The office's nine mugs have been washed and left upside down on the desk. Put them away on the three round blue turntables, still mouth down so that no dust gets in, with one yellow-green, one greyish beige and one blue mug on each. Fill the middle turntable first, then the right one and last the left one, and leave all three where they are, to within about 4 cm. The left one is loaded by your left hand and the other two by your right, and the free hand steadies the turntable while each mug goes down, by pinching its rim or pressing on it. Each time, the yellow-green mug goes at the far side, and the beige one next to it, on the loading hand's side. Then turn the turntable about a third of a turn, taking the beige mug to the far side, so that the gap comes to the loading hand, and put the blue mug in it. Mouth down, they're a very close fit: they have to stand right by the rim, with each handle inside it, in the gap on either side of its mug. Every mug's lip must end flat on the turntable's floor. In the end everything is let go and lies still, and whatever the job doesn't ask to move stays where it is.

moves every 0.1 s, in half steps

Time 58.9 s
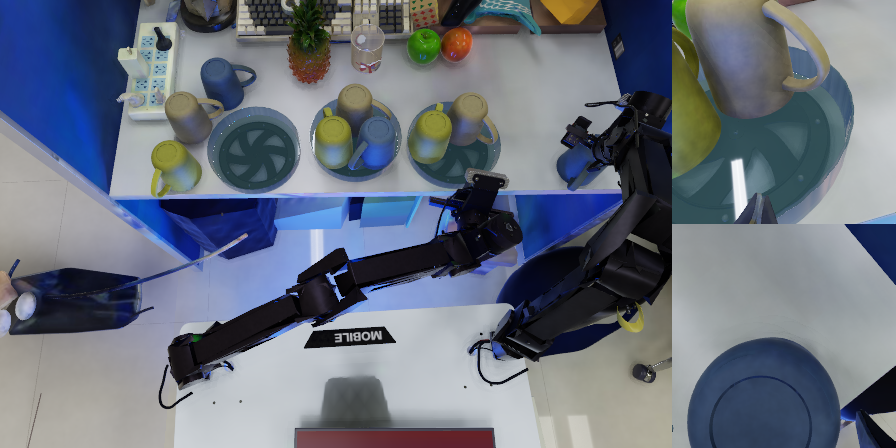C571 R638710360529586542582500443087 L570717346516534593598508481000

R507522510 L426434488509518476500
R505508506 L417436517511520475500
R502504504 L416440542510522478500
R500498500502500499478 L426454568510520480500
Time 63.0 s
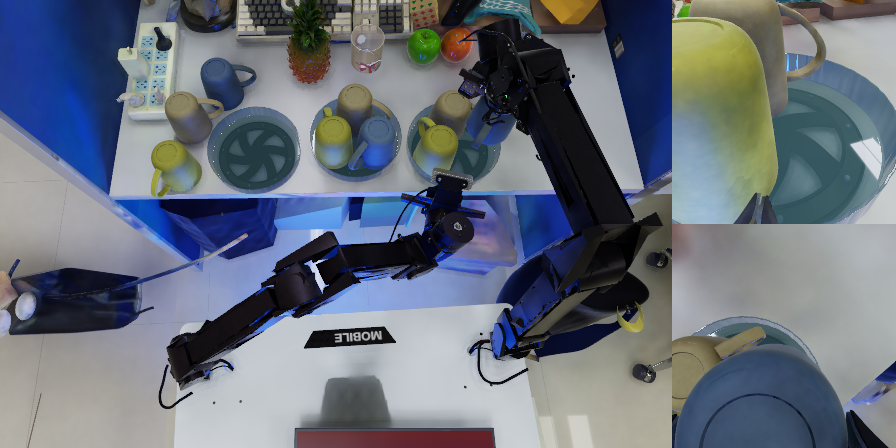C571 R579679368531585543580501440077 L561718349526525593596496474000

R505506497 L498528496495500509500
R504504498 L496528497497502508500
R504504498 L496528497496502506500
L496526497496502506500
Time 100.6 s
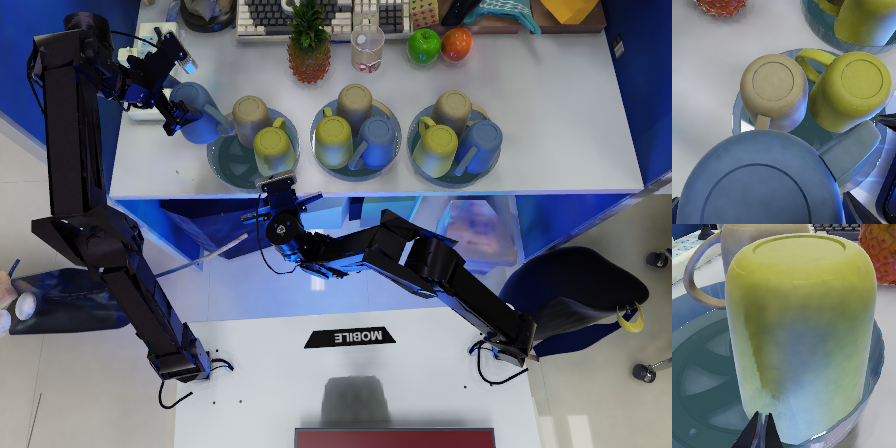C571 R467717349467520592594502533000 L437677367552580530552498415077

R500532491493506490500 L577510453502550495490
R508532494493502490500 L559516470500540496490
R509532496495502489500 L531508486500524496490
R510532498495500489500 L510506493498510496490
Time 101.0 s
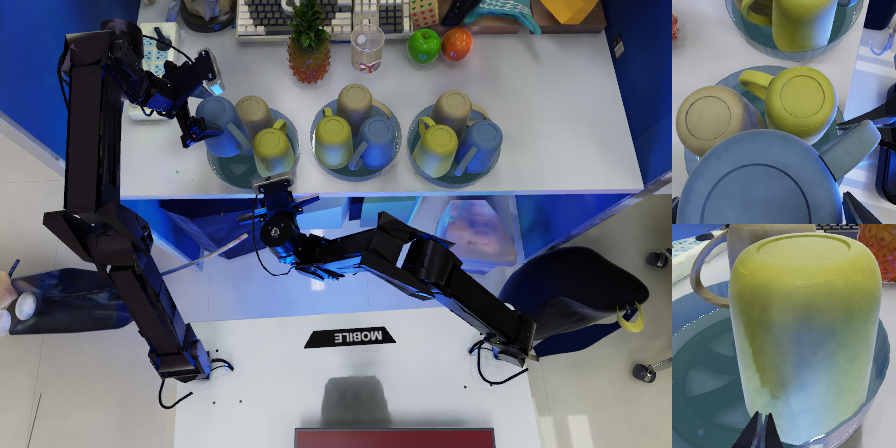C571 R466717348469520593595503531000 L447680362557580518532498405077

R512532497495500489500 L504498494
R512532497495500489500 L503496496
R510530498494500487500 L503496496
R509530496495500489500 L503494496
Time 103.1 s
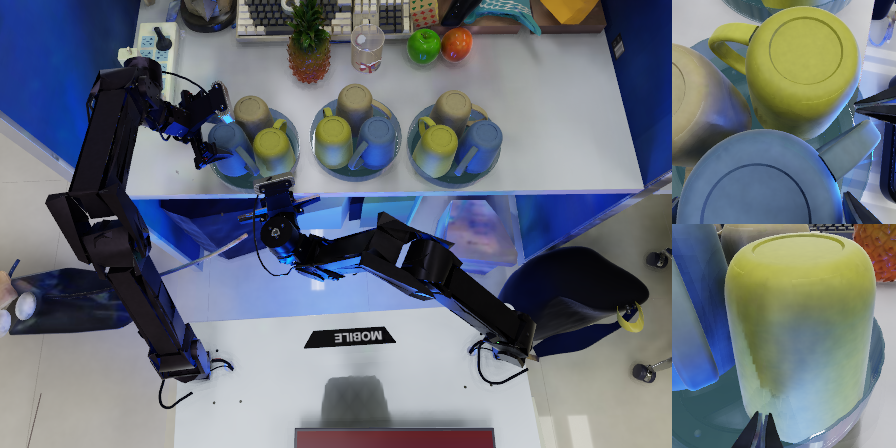C571 R466717348470519593595503530000 L446702361559580515530496405077

R507528497495498489500 L493524499
R507528497495498489500 L493524499
R507528497495498489500 L492522502
R507528497494498487500 L492518502
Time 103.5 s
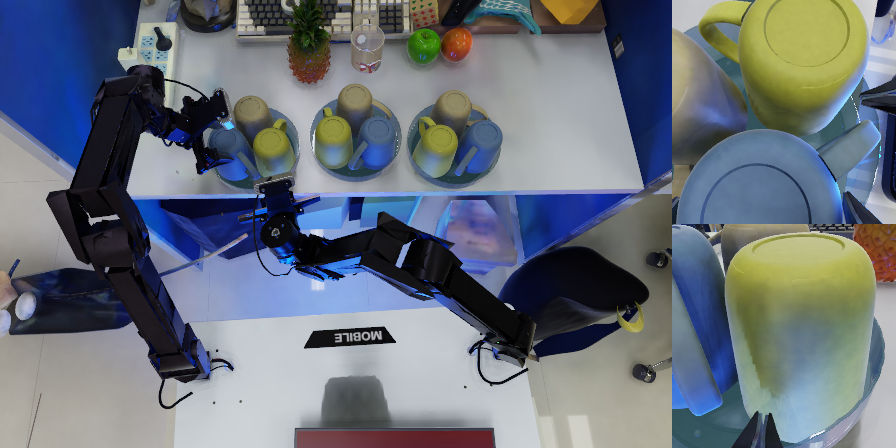C571 R466717348470519593595503530000 L446706361559580516530497405077

R507530497494498487500 L494512501
R507528497495498489500 L496506500
R507528497495498489500 L495502503
R507528497495498489500 L494504501
R507528497494498487500 L496504500
R507528497494498487500 L496502500
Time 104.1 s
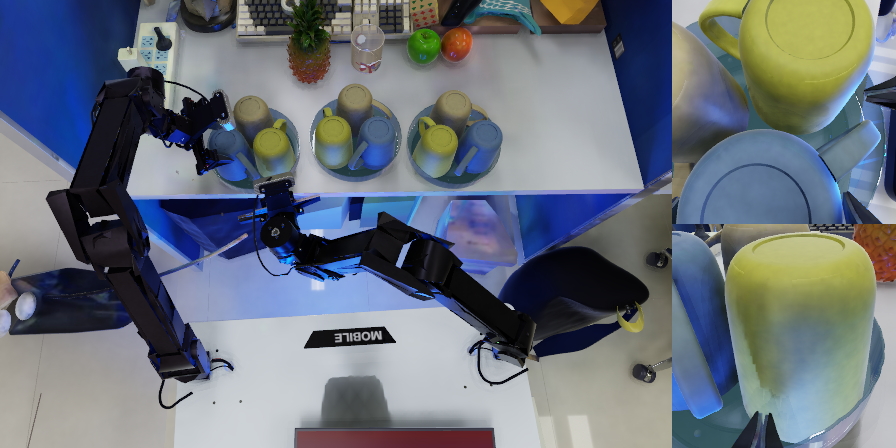C571 R466717348470520593595503530000 L446707361558580516530497405077

R507528497495498489500 L496502500
R507528497495498489500 L496502500
R507528497495498489500 L497502499
R507528497495498489500
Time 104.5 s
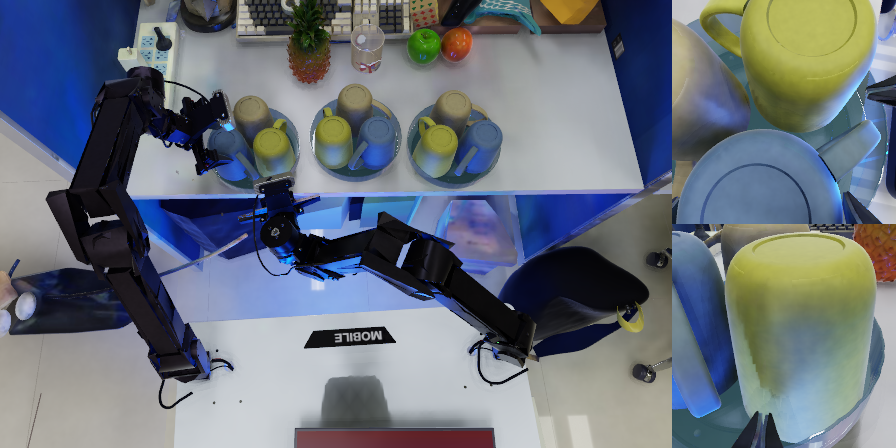C571 R466717348470520593595503530000 L445707361558580516530498405077

R507528497495498489500
R507530497495498489500
R507528497495498489500 L497502499500498500514
R507528497495498489500 L497502499500498500512
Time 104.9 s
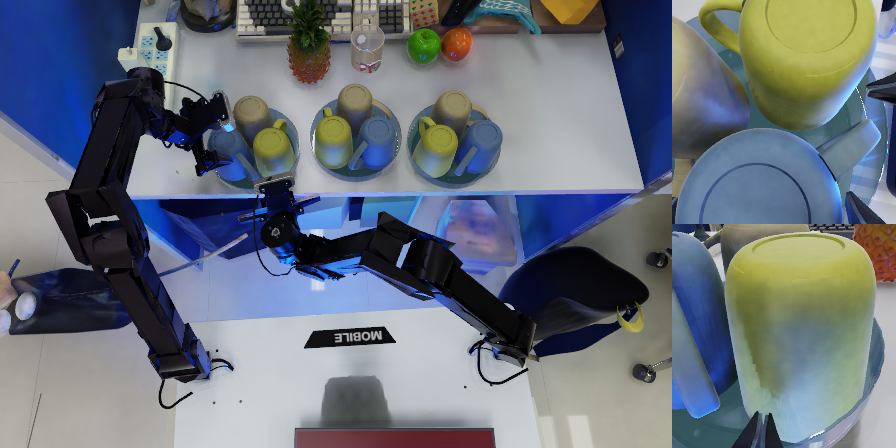C571 R467717348470520593595503530000 L445707361557581516530498405083

R507528497495498489500 L500500500500500500509
R507528497495498489500 L503496501
R507530497495498489500 L503498501
R507528497495498489500
R507486497494498487500 L493480499
R506446495494498487500 L485462496
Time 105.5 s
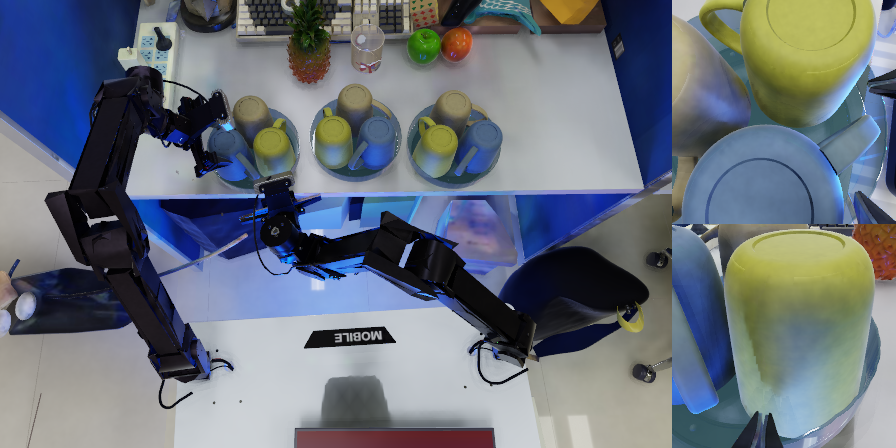C571 R467717348470524592595499531000 L444705361556581517531498405087

R503442496497500493500 L473442490
R496440502503502505500 L468432484
R499456494503502507500 L459432479
R502460486504502509500 L453438475
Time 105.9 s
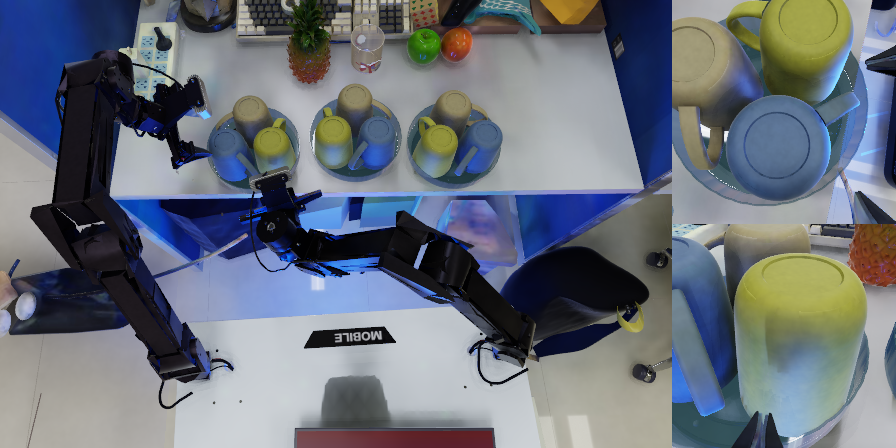C571 R468713346470527591594495532000 L436692360556581518531500405087

R505458473505502511500 L454458477
R509460467505502511500 L459476479496502495500
R509460472505504511500 L480496485496502495500
R505462478505504511500 L498502492496504495500
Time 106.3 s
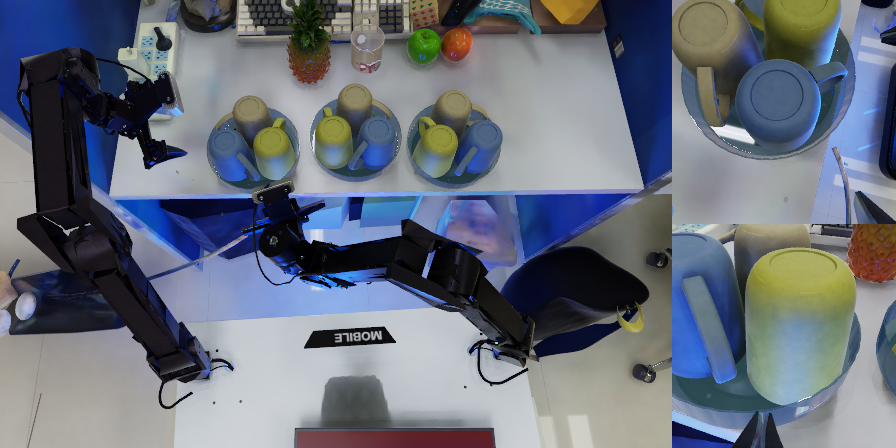C571 R470711340469527591594494533000 L427687357556581518532499405087

R502466490503504512500 L508504498
R500468500503504512500 L508504498
R500470504505504511500 L506504499
R500472504504504509500 L506502499
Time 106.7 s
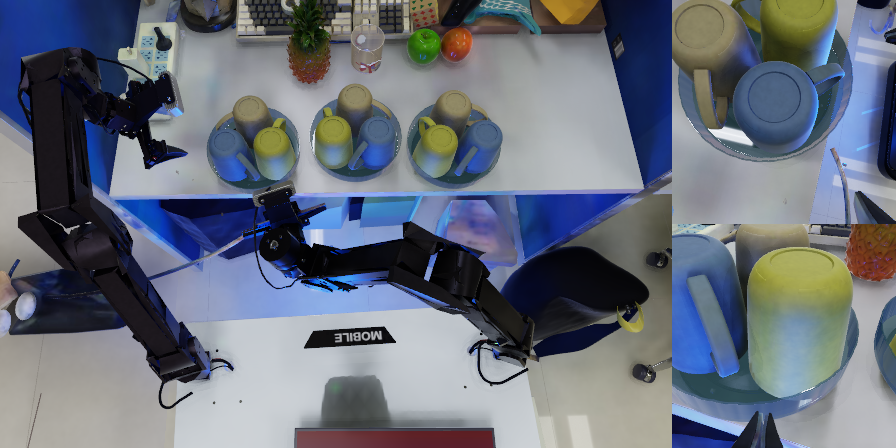C571 R470711339470527591594495533000 L428688357557581517531498405087

R500470504504504509500 L504502500
R498470505504504509500
R497476504504502509500
R498484501503502505500
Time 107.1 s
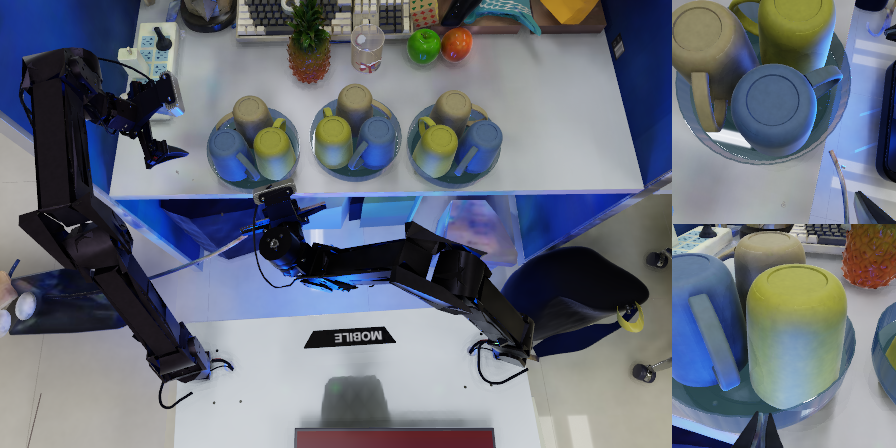C571 R470708339470524592595498531000 L428688357557580517531498405087

R500492500
hold
hold
hold
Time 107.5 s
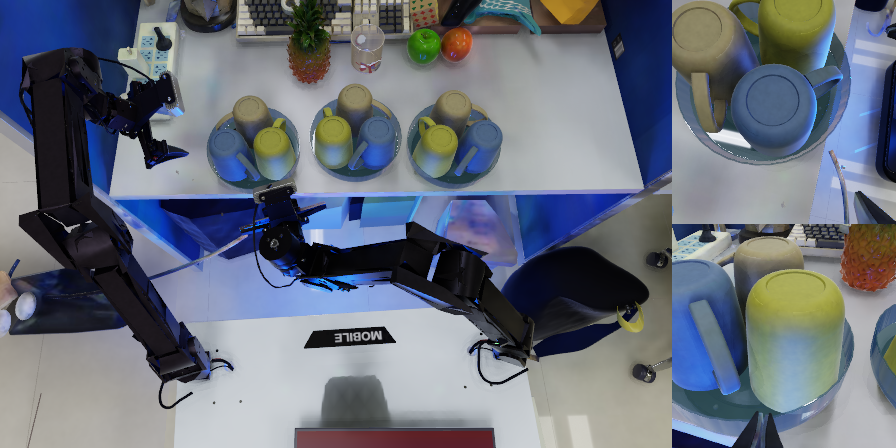C571 R470707339470524592595498531000 L428688357557580516531498405087

hold
hold
hold
hold
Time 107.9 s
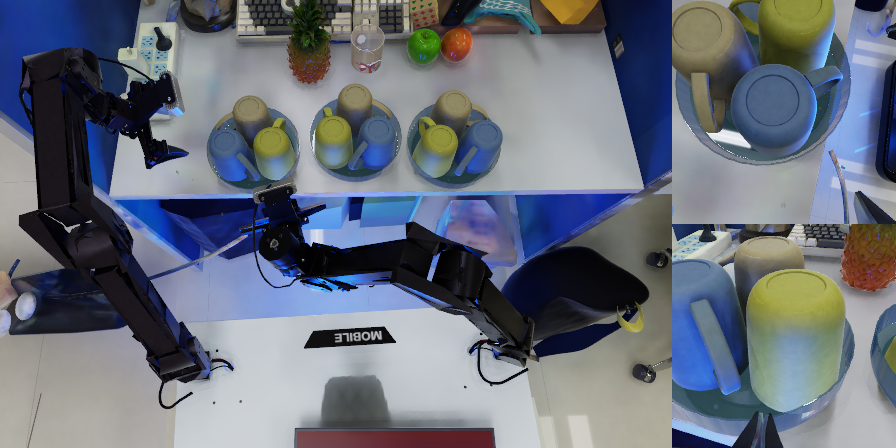C571 R470707339470524592595498531000 L428688357558580516531498405087

hold
hold
hold
hold
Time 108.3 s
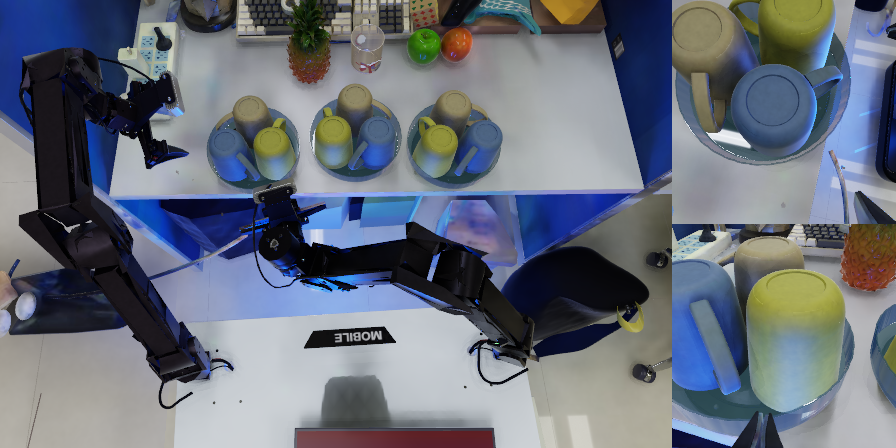C571 R470707339470524592595498531000 L428688357558580516531498405087

hold
hold
hold
hold
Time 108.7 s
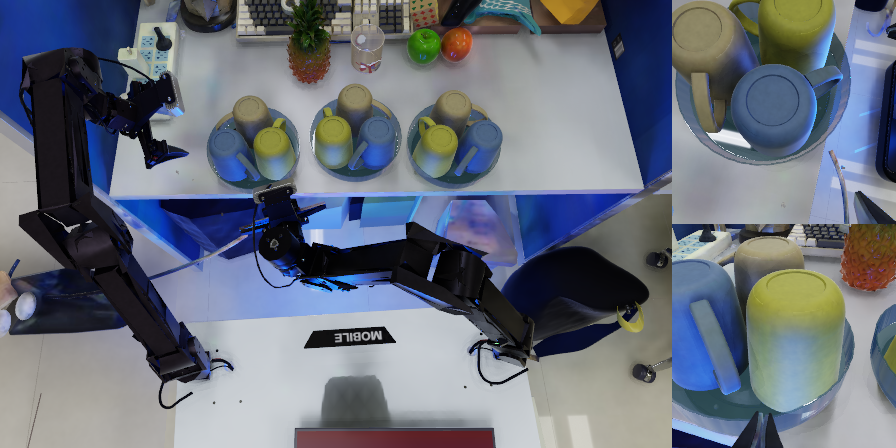C571 R470707339470524592595498531000 L428688357558580516531498405087

done
